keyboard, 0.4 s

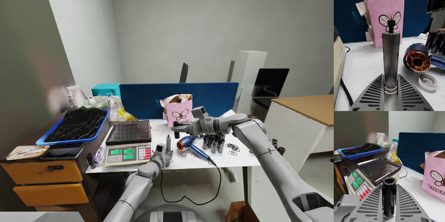R 45 432 642, -73 40 55, 60 0 80, 35. L 9 638 667, 31 41 86, 94 0 -33, 35. Base. Camera 658, 0 46 89, 100 0 0

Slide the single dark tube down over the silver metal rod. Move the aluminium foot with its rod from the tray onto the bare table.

R> a30 f2 w15 k1 l1 x14 L> w1 x11
